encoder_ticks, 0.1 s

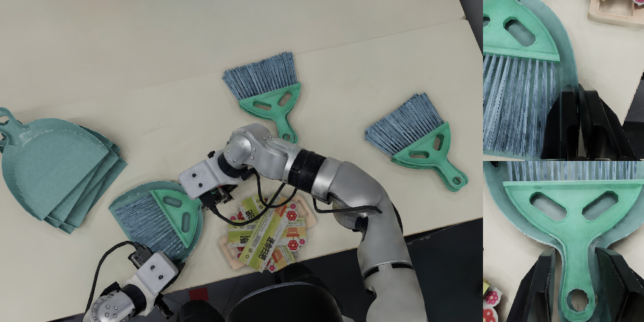R joints -78 -20 75 36 30 11 60, 288 68 22, -23 59 -77, 94 35 0, 32. L joints 22 49 2 -36 -14 25 -47, 178 131 13, 36 -68 -64, -88 -47 0, 4. Camera 88 38 937, 26 -6 -96, -23 -97 0
1158,1819,2902,2456,2392,2176,2733,32,2294,2605,2065,1638,1888,2333,1510,4

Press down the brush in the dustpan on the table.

1137,1820,2891,2420,2402,2222,2727,32,2294,2605,2065,1638,1888,2333,1510,0
